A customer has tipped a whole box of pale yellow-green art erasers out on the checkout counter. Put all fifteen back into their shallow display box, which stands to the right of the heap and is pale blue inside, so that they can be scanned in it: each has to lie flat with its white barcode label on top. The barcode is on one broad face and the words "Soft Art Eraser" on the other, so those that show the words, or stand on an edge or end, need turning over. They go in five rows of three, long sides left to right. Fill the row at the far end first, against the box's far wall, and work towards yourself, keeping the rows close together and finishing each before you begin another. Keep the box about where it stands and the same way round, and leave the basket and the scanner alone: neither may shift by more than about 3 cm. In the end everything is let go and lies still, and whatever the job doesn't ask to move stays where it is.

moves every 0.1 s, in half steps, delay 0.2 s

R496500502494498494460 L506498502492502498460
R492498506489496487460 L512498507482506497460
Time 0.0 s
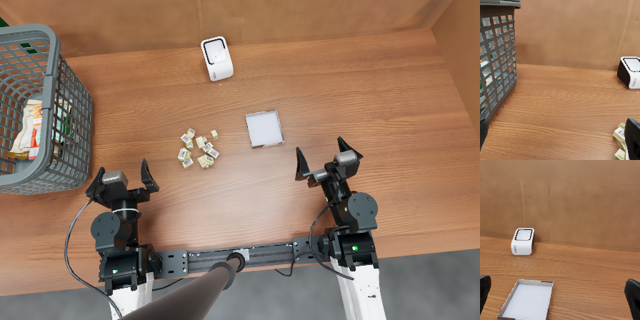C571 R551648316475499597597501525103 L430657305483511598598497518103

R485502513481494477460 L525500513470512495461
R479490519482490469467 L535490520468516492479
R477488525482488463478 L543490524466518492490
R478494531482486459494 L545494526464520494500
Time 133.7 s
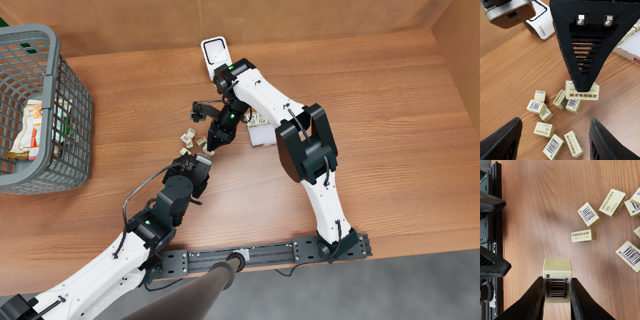C571 R482676323449572453505557582019 L469669312517547587588533465051

R564534535529486479500 L436492467493486484500
R564530535529486479500 L439482471497484482500
R553524529523488483500 L459484482497488486500
R557524531523486481500 L459474482499486484500
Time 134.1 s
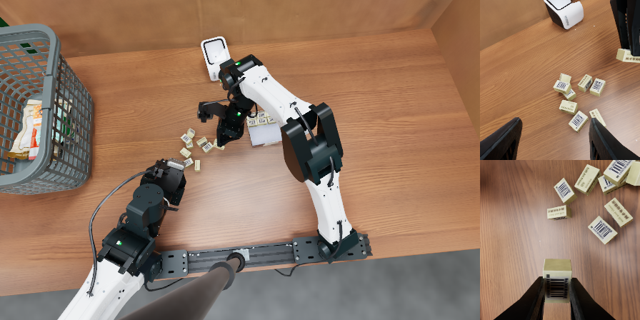C571 R489680328458582461505545589019 L455665306510547588593526475051

R560526533525486479500 L451470478499482484500
R566526539529484477500 L441468473501476484500
R574526544531482474500 L439470473501474484500
R582526548532480470500 L435476471501470482500
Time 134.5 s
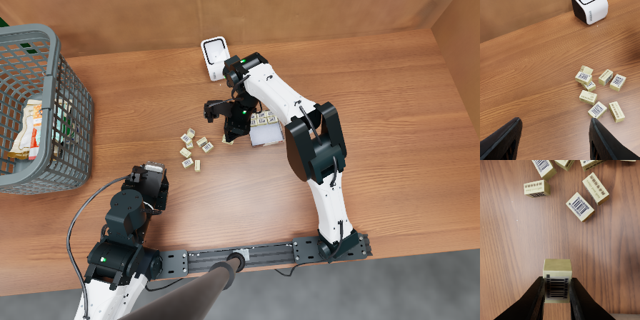C571 R496682333467589470503533594019 L445661302501546589597521488051

R570524540525484473500 L453486478499478486500
R576530542528482469500 L457486478501476484500
R582534546530480467500 L451488474499472484500
R570526534521484471500 L463490480501478486500
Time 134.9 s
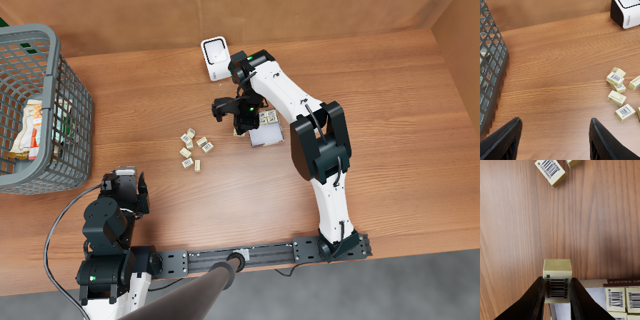C571 R504685340478596482499518598019 L434657298487546588599516507051

R563528527522480469500 L463494482499476486500
R553528523522476469500 L461504484495476484500
R545526516517478471500 L463506484493476486500
R534518506511482477500 L471512489493480484500
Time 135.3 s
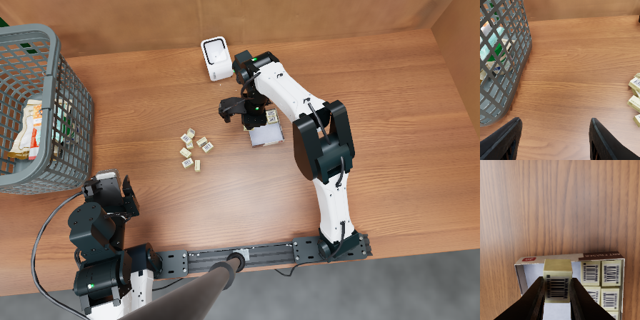C571 R511689346491599493492506600019 L424655294473546584596511525051

R522512503509486482500 L477516489495484484500
R514510499507488486500 L475516489495484484500
R508508494505488488500 L482516493495488486500
R506506492502490490500 L488516495495492486500
